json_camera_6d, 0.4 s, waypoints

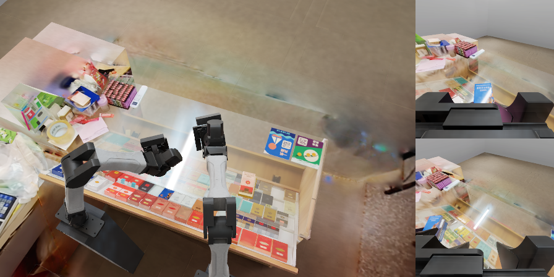R 0 8 1265, -20 -36 91, 97 -21 13, 67. L -216 48 1328, -21 -57 79, 97 -23 9, 49. Camera 1223, 0 -52 -86
{"right": {"position": [0.000, 0.008, 1.265], "rotation": [-0.145, -0.910, -0.388, 0.970, -0.209, 0.128], "gripper": 0.067}, "left": {"position": [-0.216, 0.048, 1.328], "rotation": [-0.134, -0.789, -0.600, 0.969, -0.231, 0.088], "gripper": 0.049}}

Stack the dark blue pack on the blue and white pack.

{"right": {"position": [0.001, 0.009, 1.266], "rotation": [-0.141, -0.907, -0.397, 0.972, -0.203, 0.119], "gripper": 0.066}, "left": {"position": [-0.214, 0.052, 1.331], "rotation": [-0.132, -0.778, -0.614, 0.967, -0.237, 0.091], "gripper": 0.044}}
